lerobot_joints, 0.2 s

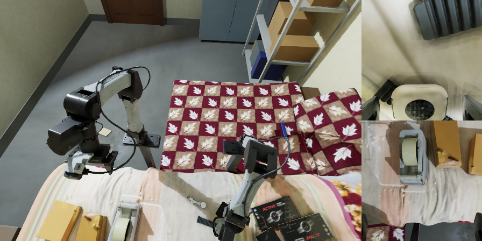R joints -13 78 99 -84 -7 -12, 277 -323 415, 47 1 -88, 1 -100 -1, 98. L joints -16 126 73 -44 -10 16, 334 211 40, -8 19 -98, -55 -83 -12, 75. Camera 448 -17 1025, -55 -5 -84, -9 100 0
{"right_j1.pos": -13.1, "right_j2.pos": 77.8, "right_j3.pos": 99.3, "right_j4.pos": -84.4, "right_j5.pos": -6.8, "right_j6.pos": -11.6, "right_grip.pos": 100, "left_j1.pos": -16.5, "left_j2.pos": 126.4, "left_j3.pos": 73.1, "left_j4.pos": -44.3, "left_j5.pos": -9.6, "left_j6.pos": 15.9, "left_grip.pos": 76}

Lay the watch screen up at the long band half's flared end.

{"right_j1.pos": -13.1, "right_j2.pos": 77.8, "right_j3.pos": 99.3, "right_j4.pos": -84.4, "right_j5.pos": -6.8, "right_j6.pos": -11.6, "right_grip.pos": 100, "left_j1.pos": -16.3, "left_j2.pos": 126.7, "left_j3.pos": 72.1, "left_j4.pos": -43.9, "left_j5.pos": -10.3, "left_j6.pos": 16.4, "left_grip.pos": 77}
